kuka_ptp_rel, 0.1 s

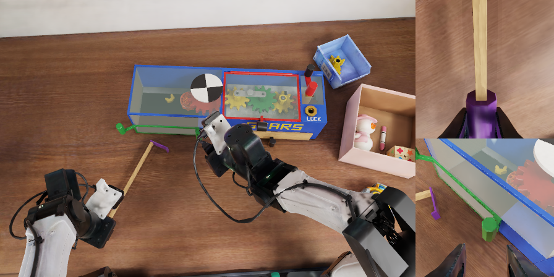R joints 38 93 40 18 -1 -2, 335 18 113, 63 53 -57, 64 -76 -1, 33. L joints 17 67 28 -49 4 45, 148 281 40, 4 -6 -100, -46 -89 3, 20. Camera 28 23 885, 37 -1 -93, -5 -100 -1

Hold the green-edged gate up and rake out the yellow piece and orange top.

R: PTP_REL {A1 -0.09, A2 -0.04, A3 -0.12, A4 0.17, A5 -0.07, A6 -0.05}
R: GRIP(33.4)
L: GRIP(7.8)
